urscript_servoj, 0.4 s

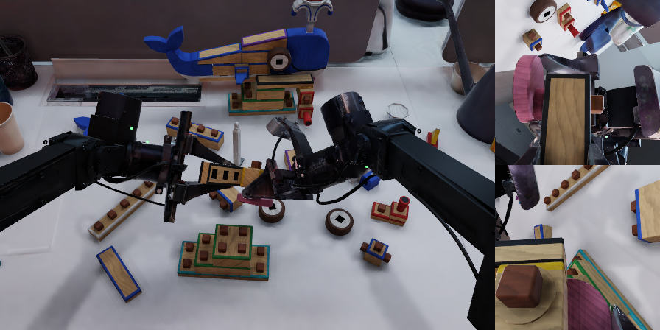R joints 18 120 98 -40 -49 3, 421 -20 140, 3 82 -57, 49 -51 -71, 58. L joints -14 114 86 -17 63 -94, 425 35 182, 8 -95 -31, 76 -15 64, 31. Camera 6 2 707, 64 0 -77, 1 -100 1
servoj([0.3218, 2.0861, 1.7041, -0.6940, -0.8555, 0.0521]) # right
rq_move(87) # right
servoj([-0.2484, 1.9863, 1.5077, -0.3013, 1.0969, -1.6382]) # left
rq_move(165) # left

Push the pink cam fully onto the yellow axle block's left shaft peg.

servoj([0.3224, 2.0774, 1.7017, -0.6921, -0.8547, 0.0561]) # right
rq_move(120) # right
servoj([-0.2485, 1.9779, 1.5031, -0.3005, 1.1057, -1.6285]) # left
rq_move(203) # left
